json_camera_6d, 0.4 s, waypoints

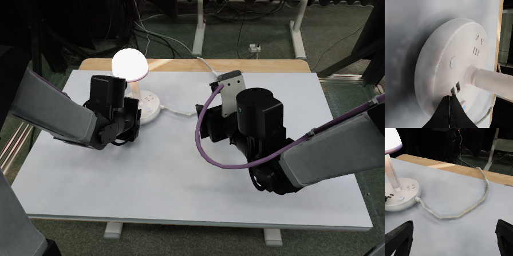R 52 -54 607, -36 -50 79, 92 -31 22, 76. L -152 -37 721, 13 -18 97, 14 -97 -20, 0. Camera 565, -3 -64 -77
{"right": {"position": [0.052, -0.054, 0.607], "rotation": [-0.133, -0.809, -0.573, 0.924, -0.310, 0.223], "gripper": 0.076}, "left": {"position": [-0.152, -0.037, 0.721], "rotation": [-0.982, -0.162, 0.099, 0.140, -0.970, -0.200], "gripper": 0.000}}

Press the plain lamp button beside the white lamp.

{"right": {"position": [0.052, -0.054, 0.607], "rotation": [-0.132, -0.809, -0.572, 0.925, -0.308, 0.222], "gripper": 0.076}, "left": {"position": [-0.173, -0.062, 0.715], "rotation": [-0.980, -0.173, 0.100, 0.142, -0.954, -0.266], "gripper": 0.000}}
